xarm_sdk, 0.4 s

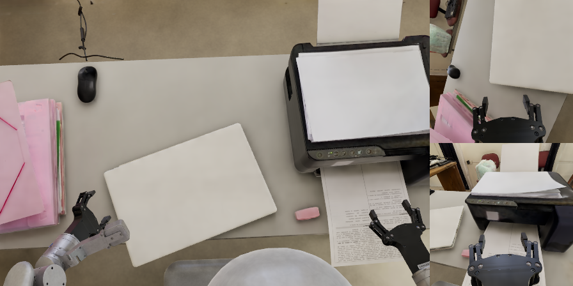R 246 -325 191, 92 25 -30, 25 -97 -3, 71. L 296 339 79, 69 -23 -69, -71 -38 -58, 70. Camera 103 60 1147, 31 -1 -95, -3 -100 0
right.set_servo_cartesian([246.4, -325.5, 190.6, -175.1, -72.3, 10.0])
right.set_gripper_position(850)
left.set_servo_cartesian([295.7, 338.6, 79.0, -139.6, -25.6, -81.9])
left.set_gripper_position(839)

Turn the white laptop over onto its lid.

left.set_servo_cartesian([237.8, 359.7, 75.4, -129.3, -22.7, -92.8])
left.set_gripper_position(850)
